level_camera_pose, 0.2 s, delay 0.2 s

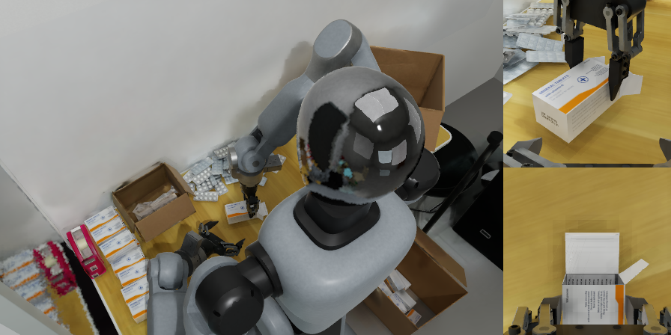R -8 1162 673, -1 100 -1, 26 -1 -97, 52. L -62 1150 593, 49 53 69, 81 0 -58, 102. Camera 1216, 0 81 59, 100 0 0
R498790418499600499526499403052 L484787398549553569581500442102

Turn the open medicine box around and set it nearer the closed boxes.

R499790419500600499577500437047 L485788398550553569581500442102
